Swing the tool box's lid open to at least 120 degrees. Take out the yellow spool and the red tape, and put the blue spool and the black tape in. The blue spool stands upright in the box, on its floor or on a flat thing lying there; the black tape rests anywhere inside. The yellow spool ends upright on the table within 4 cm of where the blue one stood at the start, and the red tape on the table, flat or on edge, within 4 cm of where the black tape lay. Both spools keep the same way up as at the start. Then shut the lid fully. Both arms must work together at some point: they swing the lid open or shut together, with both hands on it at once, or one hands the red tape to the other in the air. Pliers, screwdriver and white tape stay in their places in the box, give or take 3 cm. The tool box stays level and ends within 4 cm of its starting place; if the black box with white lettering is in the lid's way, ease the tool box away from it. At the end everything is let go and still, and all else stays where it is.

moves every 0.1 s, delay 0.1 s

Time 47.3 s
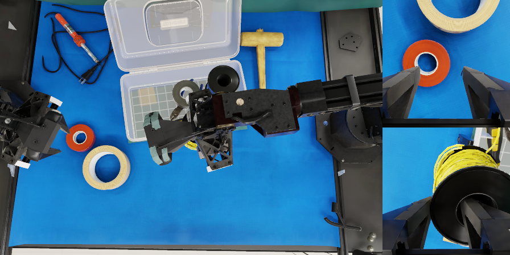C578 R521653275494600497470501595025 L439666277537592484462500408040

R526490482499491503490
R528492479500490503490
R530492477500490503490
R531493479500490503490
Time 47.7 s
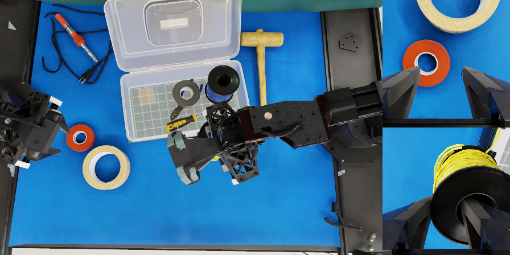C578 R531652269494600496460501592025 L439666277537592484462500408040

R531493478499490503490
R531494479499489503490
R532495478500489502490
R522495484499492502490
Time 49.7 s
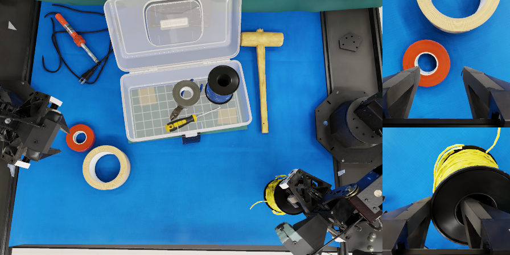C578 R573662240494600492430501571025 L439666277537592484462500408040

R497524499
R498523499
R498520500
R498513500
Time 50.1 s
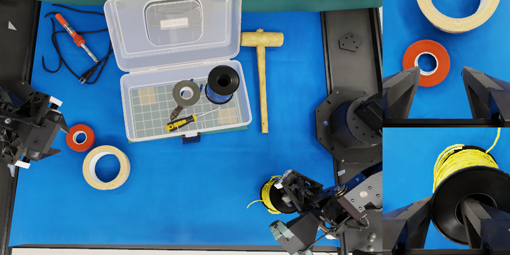C578 R573670240494599492430501571025 L439666277537592484462500408040

R497511500
R497511500
R498512500
R498511500
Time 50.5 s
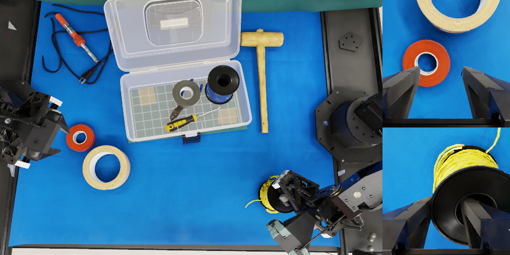C578 R573673240494599492430501571025 L439666277537592484462500408040

R498511500
R498511500
R498509500
R498506500
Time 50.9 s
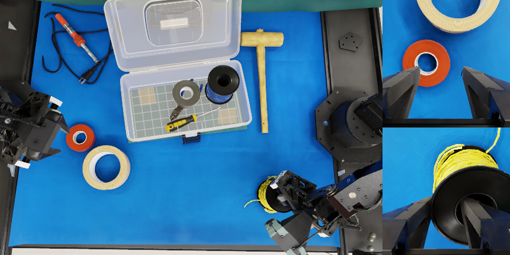C578 R573676240494599492430501572025 L439666277537592484462500408040

R498504500
R499503500
R498503500
R499502500
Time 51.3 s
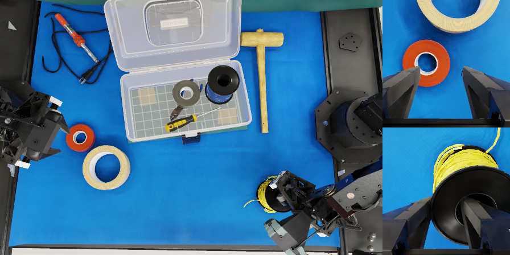C578 R573677240494600492430501572025 L439666277537592484462500408040

hold
hold
hold
R499500500500501501517
R499500500500500501517
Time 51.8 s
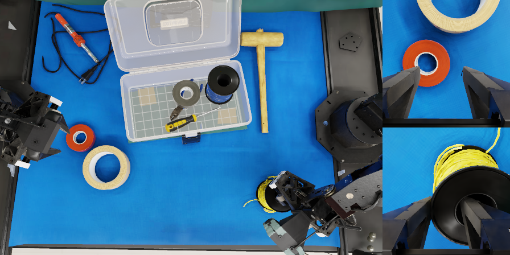C578 R573677240494600493431501572026 L439666277537592484462500408040

R500500500501500500514
hold
hold
hold
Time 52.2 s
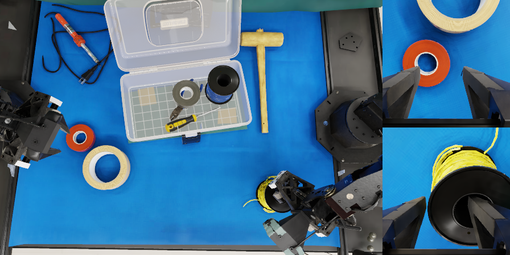C578 R572677240493599493431500572040 L439666277537592484462500408040

hold
R501492500
R501484501
R501470502499502502500
R501460503498503504500
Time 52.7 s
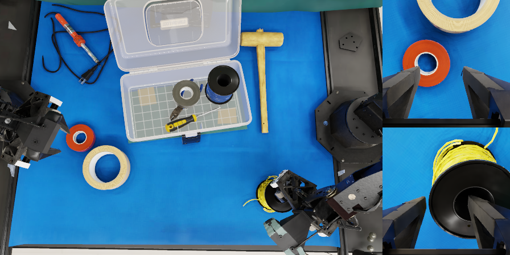C578 R573674241495600495431500573040 L439666277537592484462500408040

R500467501498502504500
R497475513498502505500
R494480526499504506500
R494485523499504505500
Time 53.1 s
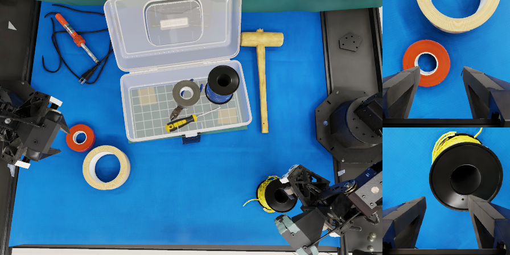C578 R573664243490599493434499575040 L439666277537592484462500408040

R495494530500504504500
R495498536500503504500
R494498535500503504500
R493499537500504504500
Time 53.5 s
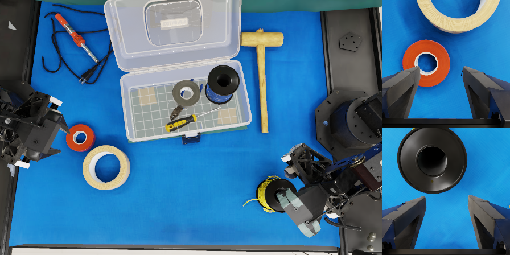C578 R571661253484598493438496579040 L439666277537592484462500408040

R494500539500504504500
R495500530500504503500
R496500530500504503500 L501499505500499500460
R496500532500503503500 L502497510499498499460
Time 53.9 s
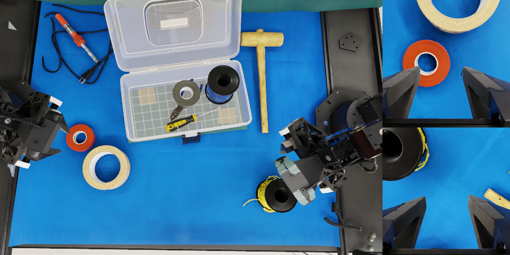C578 R569660265479598494443493582040 L439666277537592484462500408033

R494500537499505503460 L503497516499496499474
R494500538499505503460 L504497519499495499494
R495500536500505503474 L503497520499495500500
R495501534500505504494 L503497520498495500500
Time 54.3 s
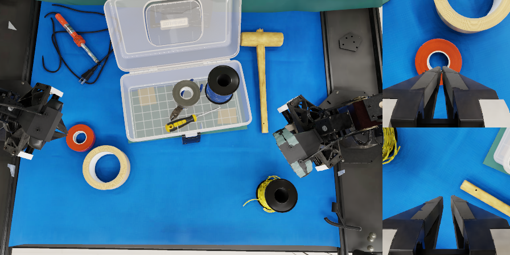C578 R567659277475597495447491584003 L440665282538591485465499406000

R495501534499504504500 L503497519498495499500
R495501533499504503500 L504496519498495498500
R496500533499505503500 L504495519498495499500
R495500532499505503500 L505495519498495499500
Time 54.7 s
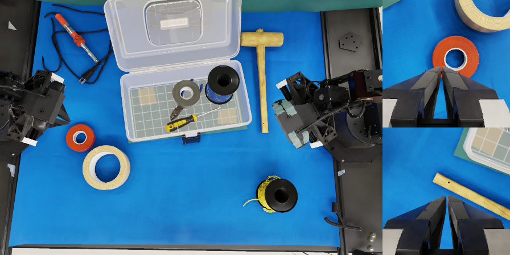C578 R565658289470595496451488587000 L441664289540591486470498404000

R495500533499505503500 L505495519498495499500
R495501534499505503500 L505495520498495499500
R493500535499505504500 L505495521497494499500
R492498536499505505500 L505495522497494498500
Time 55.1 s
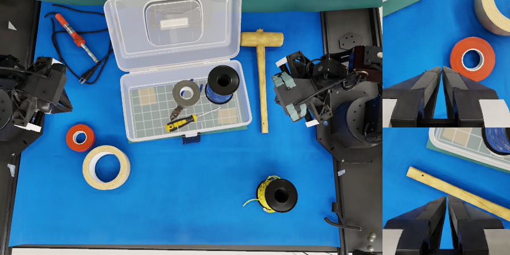C578 R564658300467594497456487589000 L442663296541590487476497403000

R490496538499506505500 L506495523497494498500
R489495540499506505500 L506495524497494498500
R489495542499506506500 L506494526497494498500
R489495543499506506500 L506494527497494498500
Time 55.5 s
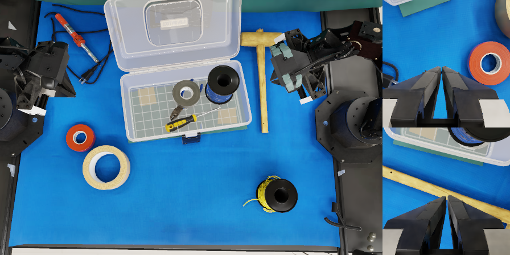C578 R562658313463593499462486591000 L444662305544589487482495402000

R491496532500505505500 L505495520498495499500
R491495532500505505500 L506494520498495499500
R490495535500504505500 L506494522498495498500
R491495538500505505500 L506494524498494498500
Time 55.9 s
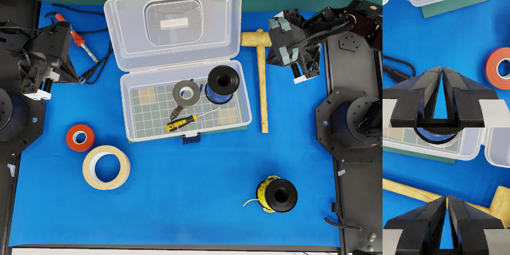C578 R560657325458591500467485593000 L446661313545588488488493401000

R492494540500506506500 L506494527498493498500
R490494541500506506500 L507493529497494498500
R491494540500505506500 L507493529497494497500
R491494541500505506500 L507493530497493497500
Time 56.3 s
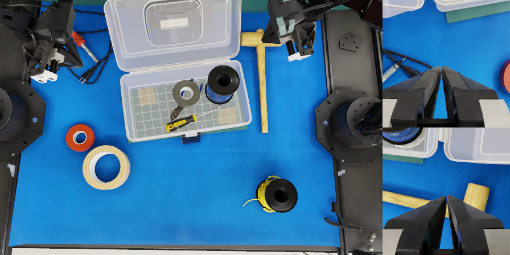C578 R558656338454589502473484595000 L448659322547588490496490401000

R491494542500505506500 L507492532498493497500
R492494540500506505500 L507492529498493497500
R489494537500506505500 L507492532498493497500
R486493536500505506500 L508491536497492497500
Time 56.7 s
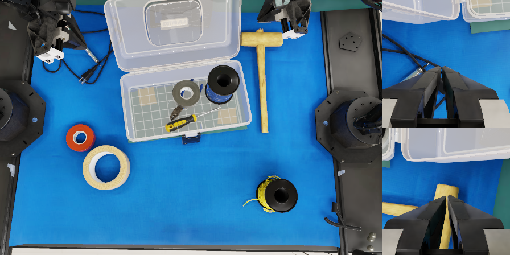C578 R555656351450587504480484597000 L450658333550586491505487401000

R488493528501504505500 L507492529498494497500
R485495518501502504500 L510493524499495497500
R480495511 L515493522499496498500
R483494506 L512493515500497498500
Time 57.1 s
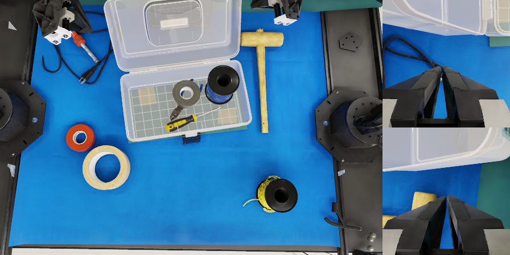C578 R551656359447585506484483597000 L453656343552585493512485402000

R481494501 L515495510
R480494500 L518496507
R482495500 L516496504
R486493498 L515495501
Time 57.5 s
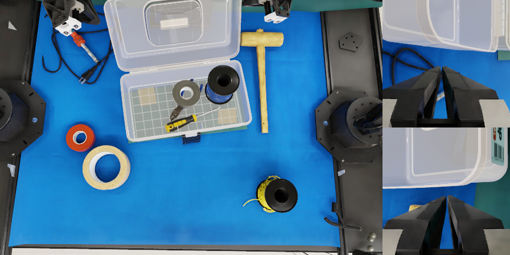C578 R546655360447585506484483597000 L457656347552585494514484402000

R489492497 L514494501
R489492496 L513494501
R491493497 L510495500
R489492495 L508494499
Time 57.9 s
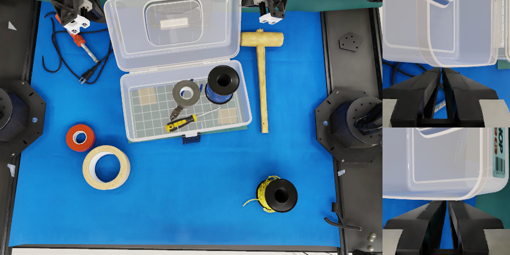C578 R544655359448585506485483597000 L461656348552585494514484402000

R487492493 L509492498
R485491492 L510490496
R483490490 L512489496
R483490490501498503500 L512489496501501497500
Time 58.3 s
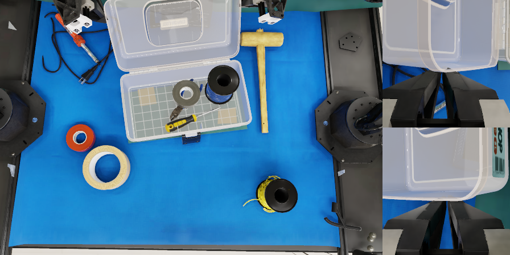C578 R544655359449585507486484598000 L462656348551586494515484402000

R483490491501498503500 L511489496501501497500
R483490490501497503500 L512489496501501496500
R483490490501497504500 L512490495500502496500
R483490490501497504500 L512489496501501496500
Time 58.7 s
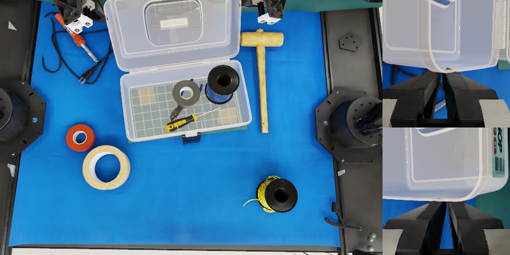C578 R544655359450586508487483598000 L462656348550586494516484403000

R483490490501497504500 L512489495501501496500
R483490490501497504500 L512489495501501496500
R484490491501497504500 L512489496501501496500
R483490490501497504500 L512489496501502496500
R480484488501497504500 L512484494501502496500
R478479485501497504500 L512478491501501496500
R480473478501497504500 L513473484501501495500
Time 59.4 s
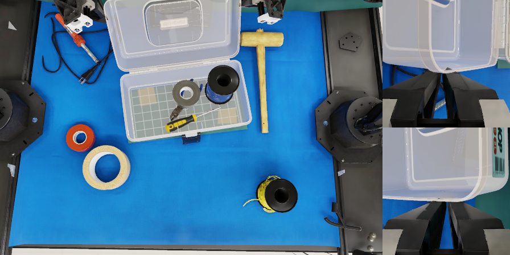C578 R544655359450586508487484598000 L462655348549587493516483403000

R483467471502496505500 L514467478502501495500
R486463461502496506500 L516463469502502494500
R489461455502496506500 L517461463502502494500
R492465448501496506500 L518465457502502494500
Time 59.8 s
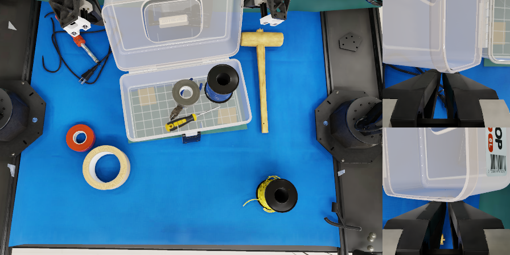C578 R544649354451587508487483598000 L462650342549587494518483403000

R493469445501496506500 L517470454502503494500
R491477457500496506500 L515477465501503494500
R491483457500495506500 L513484463500503495500
R493486453499496506500 L513487459500502495500
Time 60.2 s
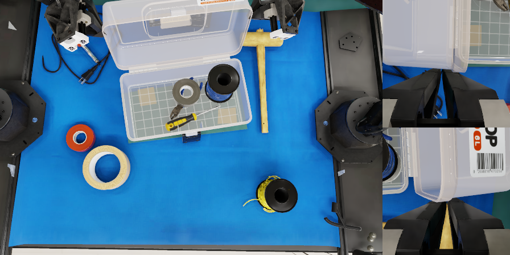C578 R546643343451586509487482598000 L464643331549587495517485403000

R494489448500496505500 L514490454500502495500
R495492449500496505500 L514493456501502495500
R496497452500496505500 L513497459501502494500
R496501453500496505500 L512501461501502495500
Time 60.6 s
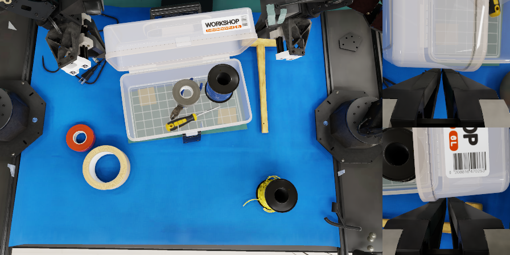C578 R548642330450586509487482598000 L466643318549587495517485403000

R496505455500496505500 L512505463500502495500
R496508456500496504500 L512508464500501495500
R496513458499497504500 L512513466501501495500
R496516460500497504500 L512517467501501496500
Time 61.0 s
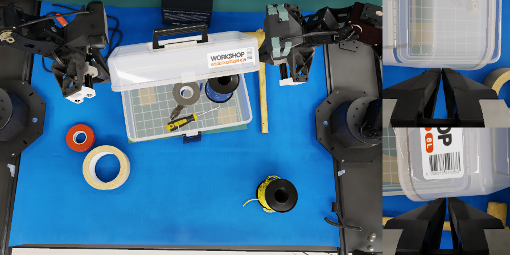C578 R550646318450586509487482598000 L468647306550586494516484403000

R496522462500497505500 L512521470501501496500
R495525465500496505500 L511525472501501496500
R494527470500497505500 L510527477501500495500
R494528474500497504500 L510527481501500495500
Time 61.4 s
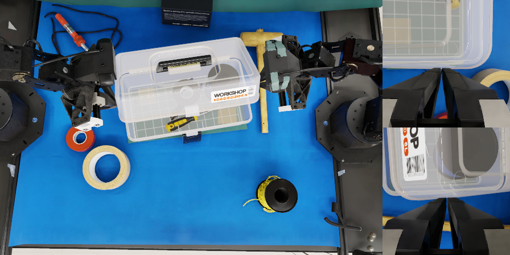C578 R552656307450586508486482597000 L470656295550586494515484402000

R493526480500497504500 L509526486501500496500
R492523484500498505500 L508524490501500496500
R491517488500498505500 L507517494501500495500
R491512491500498505500 L507512497500500495500
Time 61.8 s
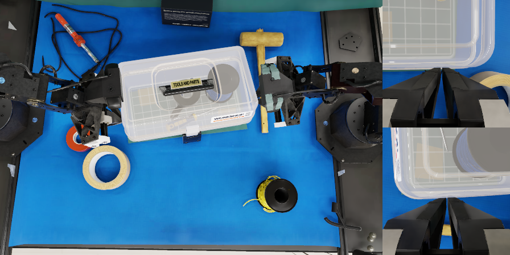C578 R553667302450586508485483597000 L471667289550586494515484402000

R492509493500498505500 L505508498500500496500
R494507495500499505500 L503507499500500496500
R498502496500499505500 L497503499501500496500
R503501497500498504500 L493501498501500497500
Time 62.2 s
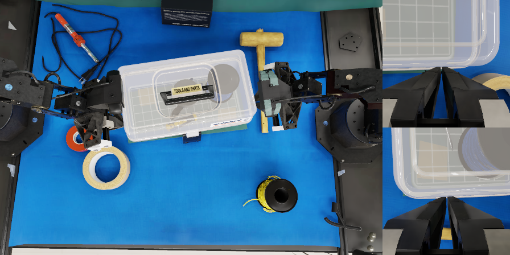C578 R553671301449585508486482597000 L471671288551586494515484402000

R511499499500498503500 L485498497
R520499501 L476497496
R521493503 L475491496
R520487504 L478485497
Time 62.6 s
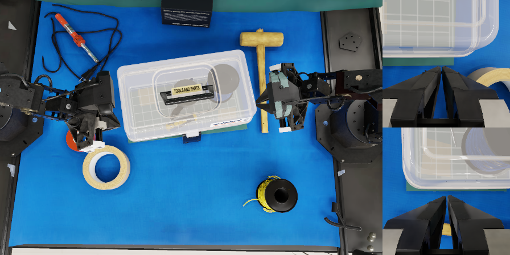C578 R556669300445583507484482597000 L467670287554584495515484402000

R516481504 L483479497
R513478503 L485476498
R509473503500501500540 L488473498500501500540
R506470503501500500540 L492470498500501499540
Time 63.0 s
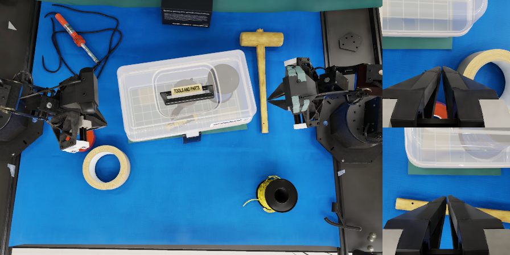C578 R562663301446584507484482597005 L461664287553585495515484402005

R504474503501500500540 L494474498500501499540
R503479503500500501531 L495478497500501499531
R500487503500500501518 L497487498500501499518
R498493503500501501507 L499492498500501499507
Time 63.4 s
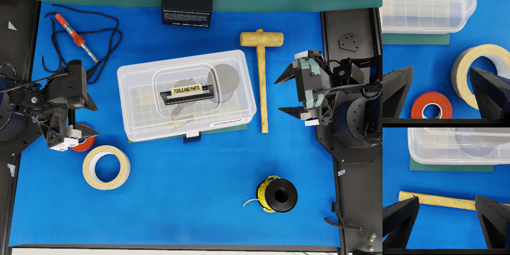C578 R565655301447584507484482597057 L459656286553585495515484402057

R497496502 L501496499
R497497502 L501496499
R497498501 L501496499
R497498501 L501497499
R498498501 L501497499
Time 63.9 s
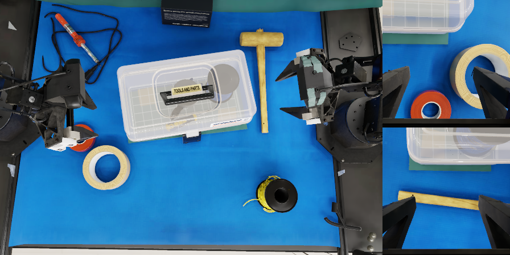C578 R565654302446584507484482597060 L459655286553585494515484402061

R498499501 L501498499
hold
hold
hold
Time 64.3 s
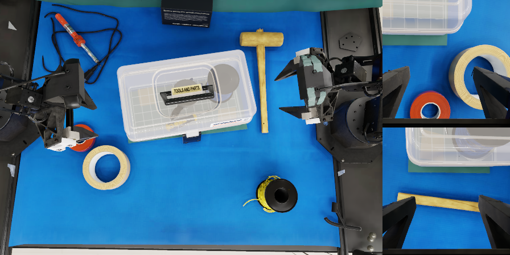C578 R564654302446584507484482597060 L459654286553584494515484402061

hold
hold
hold
hold
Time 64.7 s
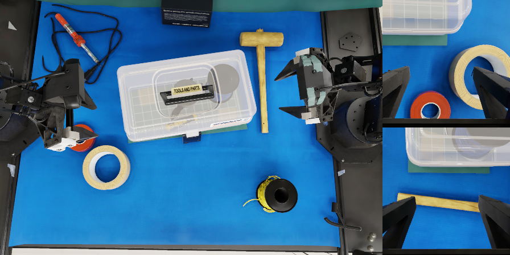C578 R564654302446584507484482597060 L459654286553584494515484402061

hold
hold
hold
hold
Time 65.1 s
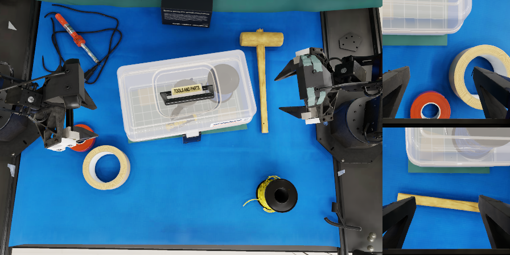C578 R564654302446584507485482597060 L459654286553584494515484402061

hold
hold
hold
